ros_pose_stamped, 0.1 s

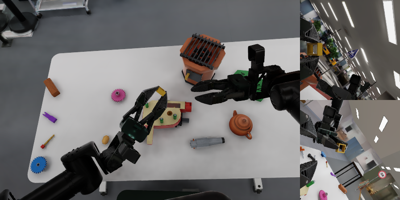R 473 -79 205, -18 98 3, 82 17 -55, 47. L 468 28 241, 77 -59 25, -38 -74 -55, 26. Camera 155 -3 854, 42 9 -90, 3 -100 -9
right_pose: {position: {x: 0.4728, y: -0.0793, z: 0.2053}, orientation: {x: -0.578, y: -0.386, z: -0.283, w: 0.661}}
right_gripper: {position: 0.0473}
left_pose: {position: {x: 0.4679, y: 0.0280, z: 0.2407}, orientation: {x: 0.492, y: -0.361, z: 0.792, w: 0.018}}
left_gripper: {position: 0.0258}

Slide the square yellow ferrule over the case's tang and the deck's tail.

right_pose: {position: {x: 0.4683, y: -0.0684, z: 0.2112}, orientation: {x: -0.578, y: -0.315, z: -0.294, w: 0.693}}
right_gripper: {position: 0.0480}
left_gripper: {position: 0.0000}
